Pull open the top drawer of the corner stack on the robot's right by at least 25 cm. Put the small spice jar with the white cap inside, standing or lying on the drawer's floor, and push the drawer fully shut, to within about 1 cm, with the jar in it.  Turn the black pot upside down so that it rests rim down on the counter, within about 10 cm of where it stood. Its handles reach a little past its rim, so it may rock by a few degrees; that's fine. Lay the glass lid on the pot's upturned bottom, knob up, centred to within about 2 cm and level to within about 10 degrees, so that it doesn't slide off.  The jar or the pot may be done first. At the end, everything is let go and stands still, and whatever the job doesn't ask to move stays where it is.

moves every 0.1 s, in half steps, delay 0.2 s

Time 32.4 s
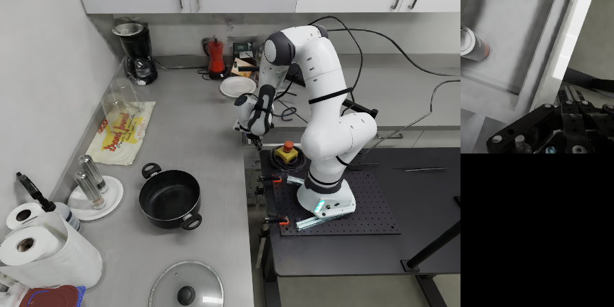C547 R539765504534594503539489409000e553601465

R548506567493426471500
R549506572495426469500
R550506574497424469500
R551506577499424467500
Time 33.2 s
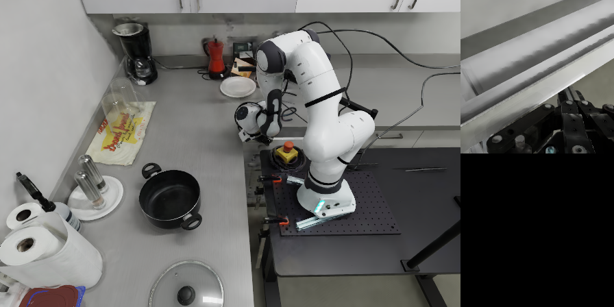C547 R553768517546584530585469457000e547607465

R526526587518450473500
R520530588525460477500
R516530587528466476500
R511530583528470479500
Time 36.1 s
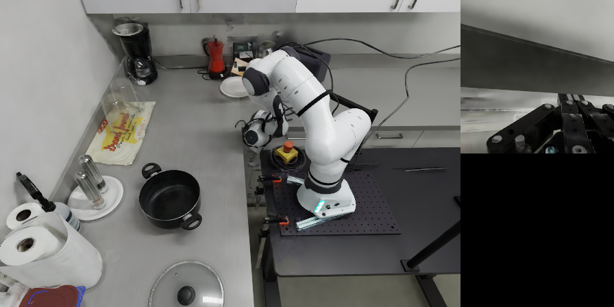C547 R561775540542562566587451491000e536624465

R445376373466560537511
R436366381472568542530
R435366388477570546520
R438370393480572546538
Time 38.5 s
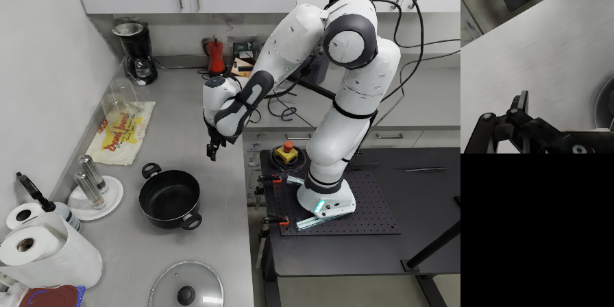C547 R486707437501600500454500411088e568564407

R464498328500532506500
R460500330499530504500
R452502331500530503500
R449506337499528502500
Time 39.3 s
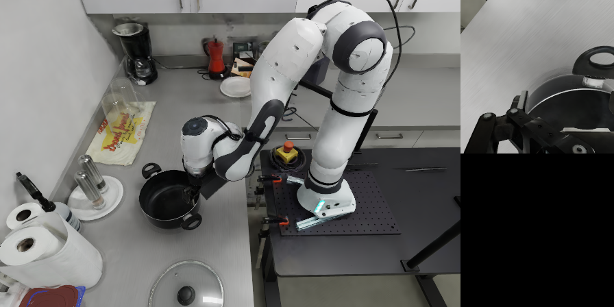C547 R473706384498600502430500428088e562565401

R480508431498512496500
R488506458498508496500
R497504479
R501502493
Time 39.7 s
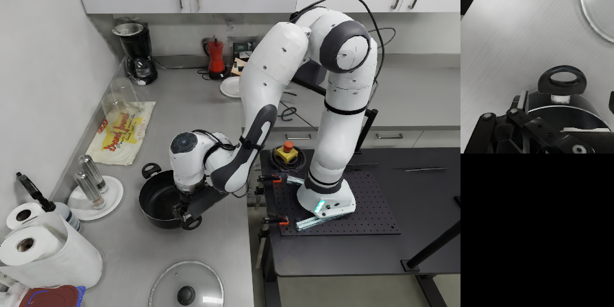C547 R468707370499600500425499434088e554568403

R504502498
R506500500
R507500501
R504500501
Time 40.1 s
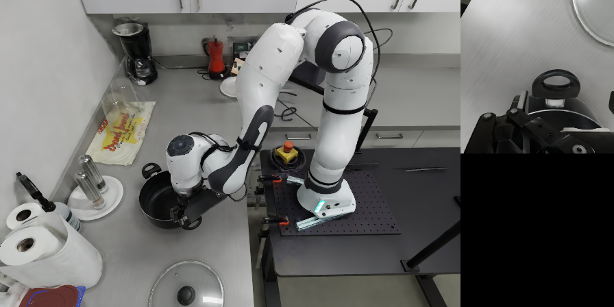C547 R467707368500600500424499436088e552569404

hold
hold
hold
hold
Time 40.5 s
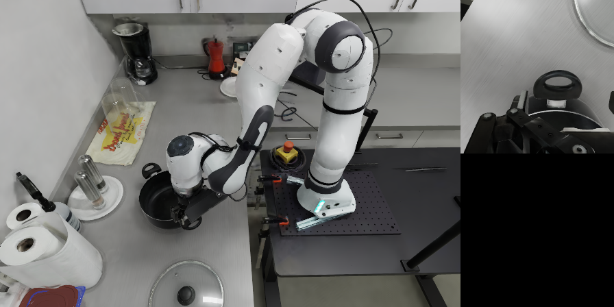C547 R468708368500600500424500435088e552569404

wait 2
R502520501
R502542501
R503576500
R501604496497504500500
R499614489493504502500
R497616485492502501500
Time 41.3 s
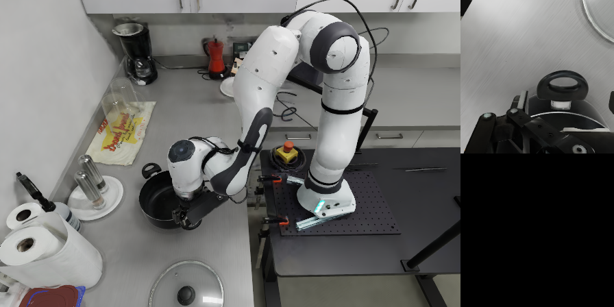C547 R469712370500600503424502435088e549571405

R489602491492502501500
R479586498492502501500
R468562510493502502500
R463544519493502502500
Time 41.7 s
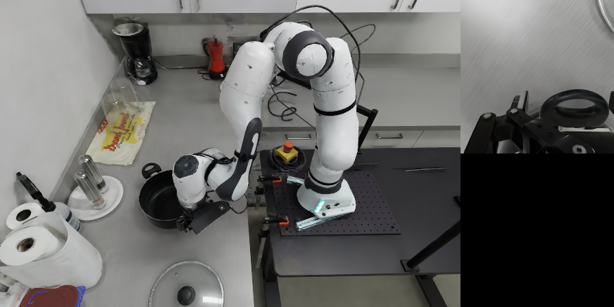C547 R469727370501600503423503436088e537577408

R464528522493500502500
R465516520495500503500
R475510511495498503500
R486508504495496503500
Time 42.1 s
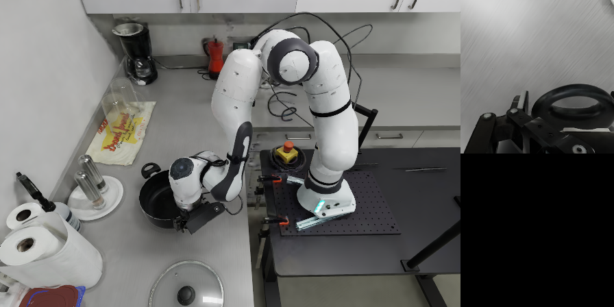C547 R465733374501600502422502437088e531582410

R494508498494494500500
R497508497494494500500
R497506497494494500500
R498506499494496500500
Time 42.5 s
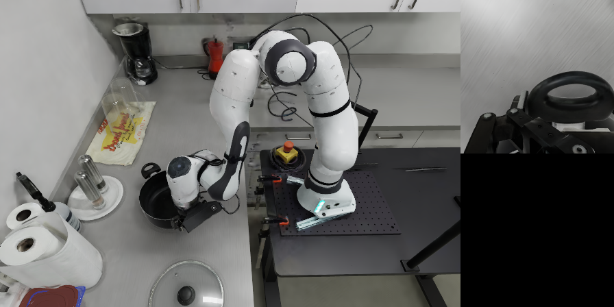C547 R463733375501600503422502438088e531583411

R498506499494496500500
R498504496
R500502494
R501500493
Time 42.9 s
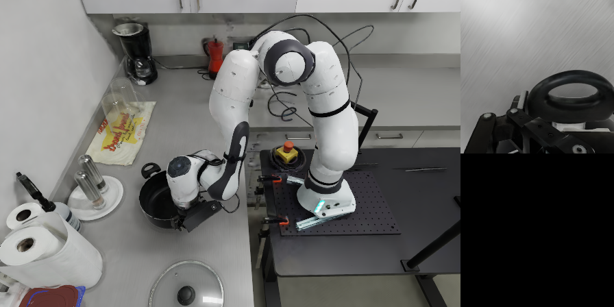C547 R463734376500600502423501436088e530583411

R502498494
R501498496
R501498496
hold
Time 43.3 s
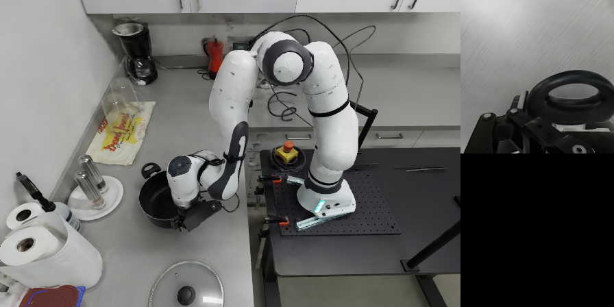C547 R463735375500600500423500436088e530583412

hold
hold
hold
hold
hold
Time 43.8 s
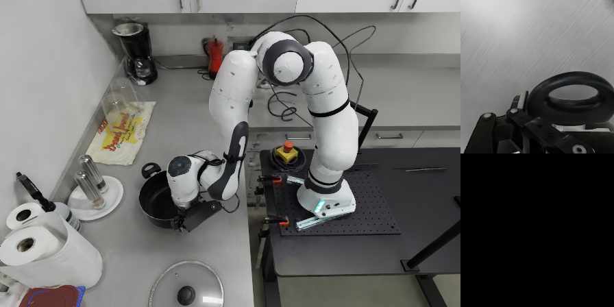C547 R463734375500600500423500436088e530583412

R502498501500500500460
R502498501500500500460
R502496501500500500460
R502496501500500500460
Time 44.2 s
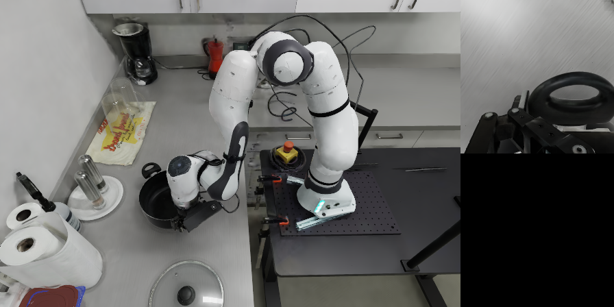C547 R463734375500600500423500436085e530583412

R503476497500502500460
R504456493500502500460
R504414483502506501490
R507376477504506501490
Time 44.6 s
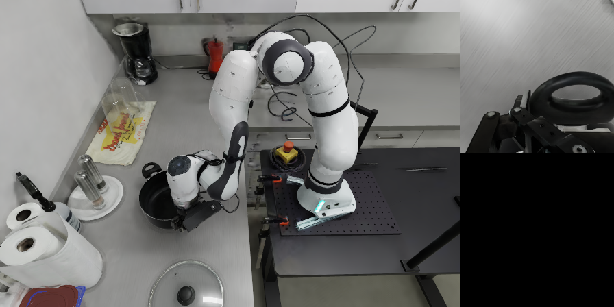C547 R463734374501600499423500437083e530583412

R509342474507508501490
R511322475512510502490
R515316473513512503490
R519318471513514503490
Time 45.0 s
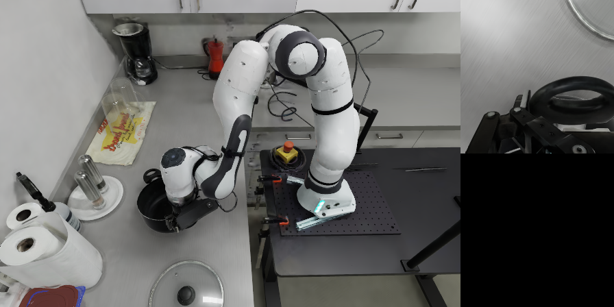C547 R461721367501600494420498441084e537578410

R517324470512516502490
R511328468512518502490
R506346471512516502490
R500362472509516502490
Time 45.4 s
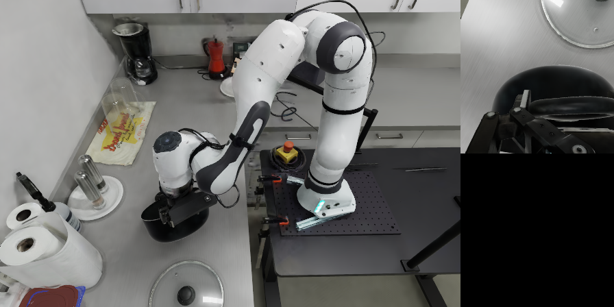C547 R463697359501600496415499447084e553568402

R498378475509516502490
R497388476506516502490
R494400479506516502490
R494408482506514502490
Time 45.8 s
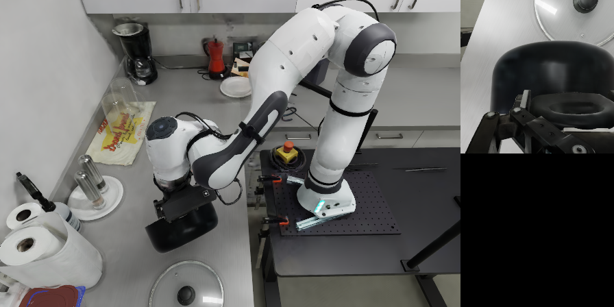C547 R464681354501600497413500451084e563565396

R494426492507512504490
R494440498507510504490
R495452503506508502490
R496458505506508502490
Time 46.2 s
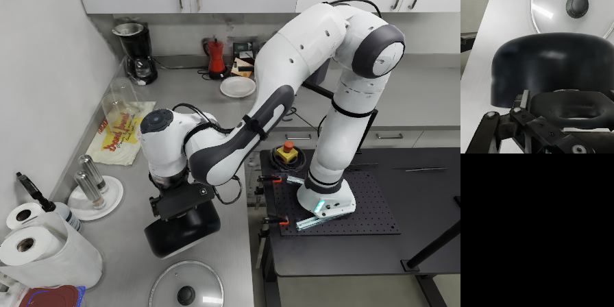C547 R463674351501600497411500454084e566565395

R496460505506508502490
R496460505506508502490
R495462503505506504490
R496472505505504504490
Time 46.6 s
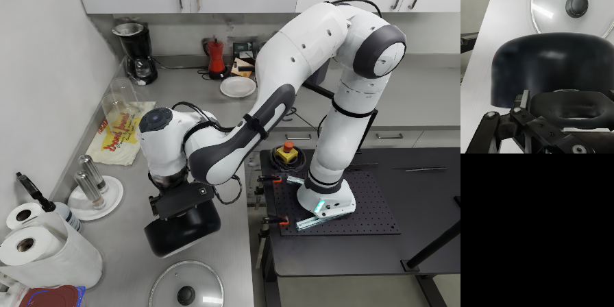C547 R464673351502600498411501455084e567565395

R498484506
R500498506
R500506506
R499510504
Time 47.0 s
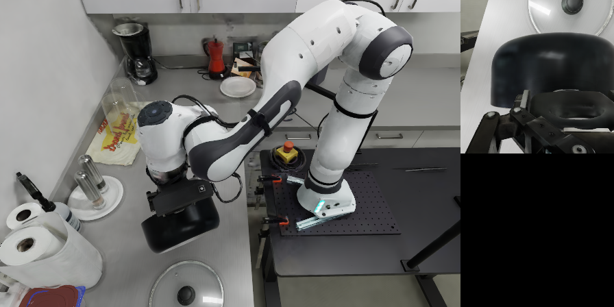C547 R463668351500600500410500457084e569564393

R497510503
R499510502
R500510500
R498508499
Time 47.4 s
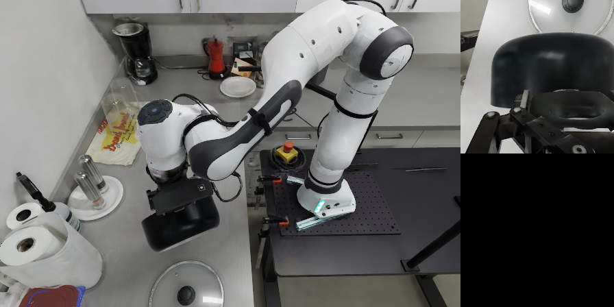C547 R463667351500600500409500458084e569564393

R498506499
R496502499
R496500499
R496500499
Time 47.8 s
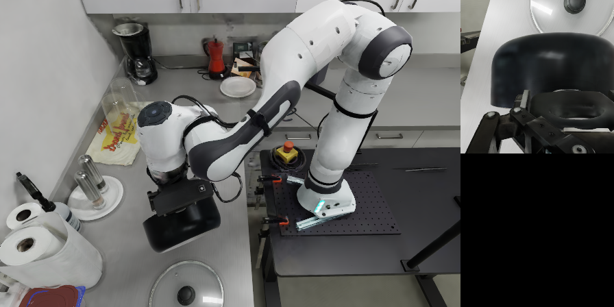C547 R464669351501600500409501458084e569564394

R496498499
R496498499
R496500499
hold
hold
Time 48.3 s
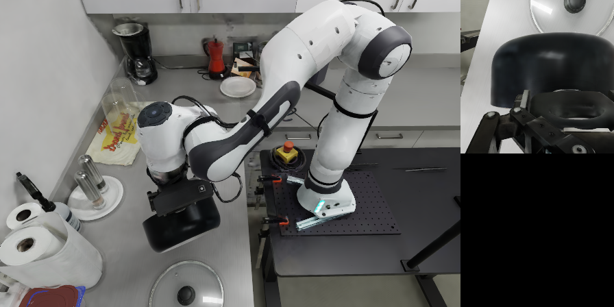C547 R463669351500600500410500457084e569564394

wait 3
R503500497491500495490
R502498494481500492490
R505498491470500485490
R505496488463500482490
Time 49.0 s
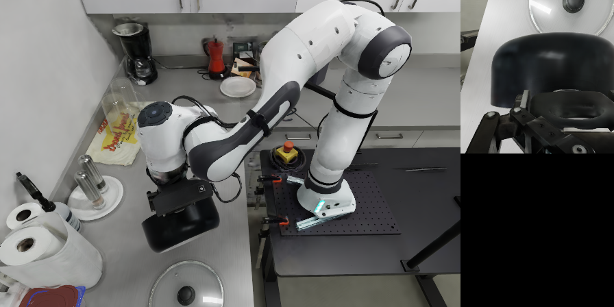C547 R463669351500600499410500457084e568564394

R504498495456498478490
R503502500450498476490
R494504516447498473490
R487506528447498473490
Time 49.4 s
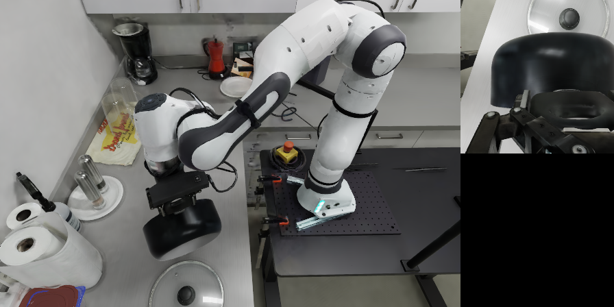C547 R463669351506599484409499458084e567565396

R477506543448496475490
R468506554448496475490
R461512564451496474490
R459518570453496476490
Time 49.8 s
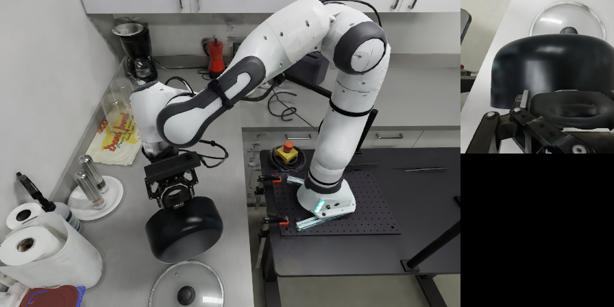C547 R461670358516592464409499459084e561566401

R457522576454496477490
R457526579454498477490
R453528586457498480490
R452528591461498481490
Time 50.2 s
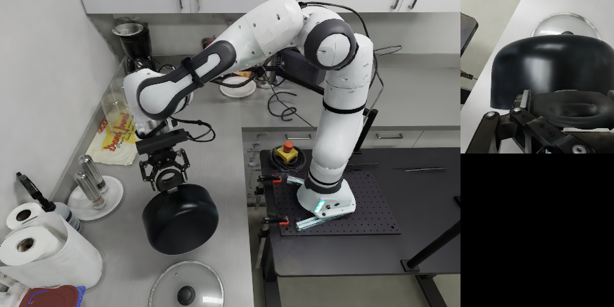C547 R454670371523583449409500458084e551570411

R446534601472496487490
R441540610485496493490
R435552623507494504490
R432558631524494509490
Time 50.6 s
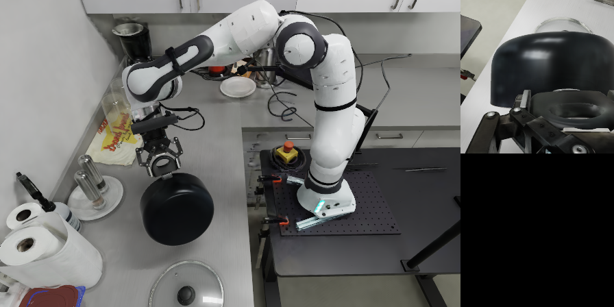C547 R447673387527574439409500459084e540578422

R432574631537494515490
R430588629546496520490
R436614616549496523490
R444634604549498523490
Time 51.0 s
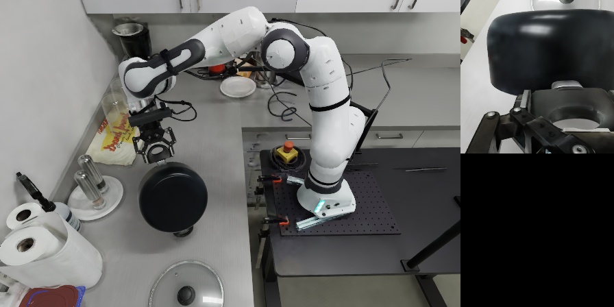C547 R437682409523584451409500458083e534584427

R456658586537498515490
R470676569526500509490
R483688548508502499490
R490694536495502493490
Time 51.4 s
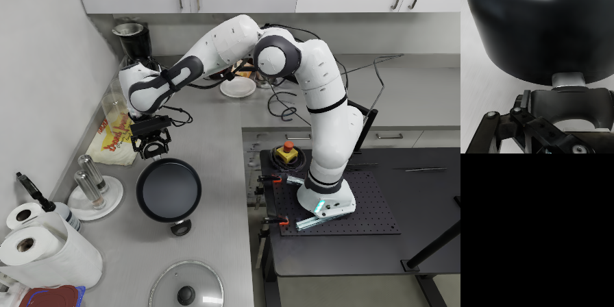C547 R426698427511596474410498456083e529589428

R493684523486502488490
R490672518479500488490
R489650509478498489490
R490634505478498489490
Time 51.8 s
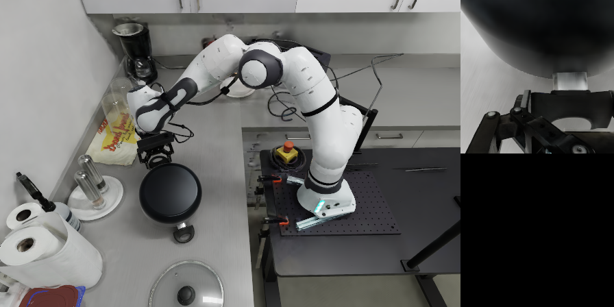C547 R425723434511596475409500458083e521601432

R496608499481498489490
R500590494482498490490
R502570491485498493490
R506558490488498493490
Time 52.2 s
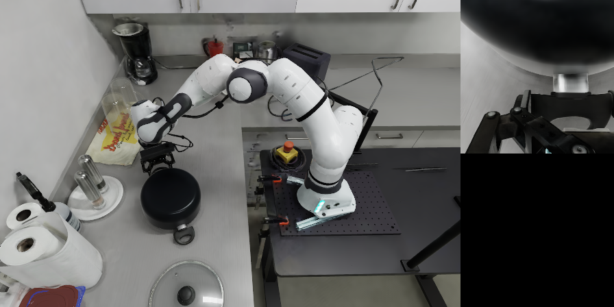C547 R423742437514594469409500458083e515617437

R507538488490498494490
R509524486490498494490
R510512485490498494490
R511508483492498494490
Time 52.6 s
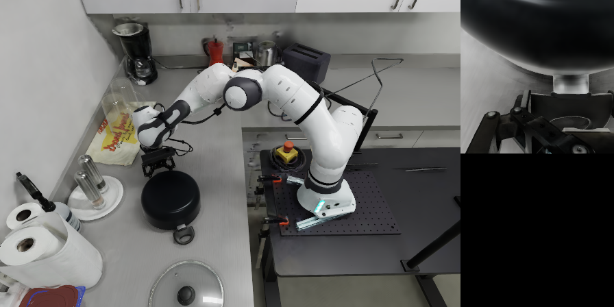C547 R422749438515593467409499458083e513625438

R514510483492498494490
R515510482492498494490
R515510482492498494490
R513506485493498496490
